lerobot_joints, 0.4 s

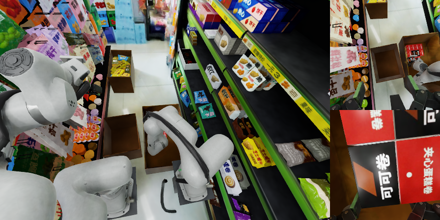R joints 31 96 -3 -97 2 199 32, 373 -44 -1056, 11 0 -99, -3 -100 0, 88. L joints 5 -63 6 -160 1 126 10, 350 275 -231, 49 -1 -87, -1 -100 0, 88. Camera -98 19 259, 54 -15 -83, -16 -99 7
{"right_j1.pos": 30.6, "right_j2.pos": 96.2, "right_j3.pos": -2.7, "right_j4.pos": -97.2, "right_j5.pos": 1.9, "right_j6.pos": 198.8, "right_j7.pos": 32.4, "right_grip.pos": 100, "left_j1.pos": 4.9, "left_j2.pos": -62.8, "left_j3.pos": 6.2, "left_j4.pos": -159.8, "left_j5.pos": 0.8, "left_j6.pos": 126.2, "left_j7.pos": 10.4, "left_grip.pos": 100}

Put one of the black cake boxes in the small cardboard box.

{"right_j1.pos": 28.9, "right_j2.pos": 96.2, "right_j3.pos": -2.8, "right_j4.pos": -94.6, "right_j5.pos": 0.8, "right_j6.pos": 196.4, "right_j7.pos": 31.7, "right_grip.pos": 100, "left_j1.pos": 4.9, "left_j2.pos": -62.8, "left_j3.pos": 6.2, "left_j4.pos": -159.8, "left_j5.pos": 0.8, "left_j6.pos": 126.2, "left_j7.pos": 10.4, "left_grip.pos": 100}
